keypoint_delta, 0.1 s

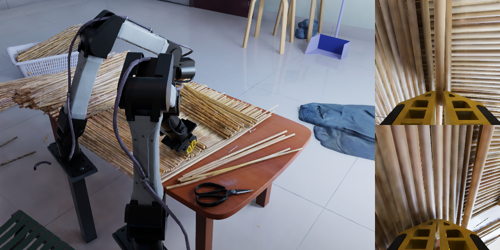R 3 643 883, 38 86 34, 62 -51 60, 0. L -92 635 1058, -13 99 -10, 74 17 66, 6. Camera 671, 0 53 85, 100 0 0

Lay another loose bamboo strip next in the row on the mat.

R496508498491505495491506496 L495504502499499492508500497
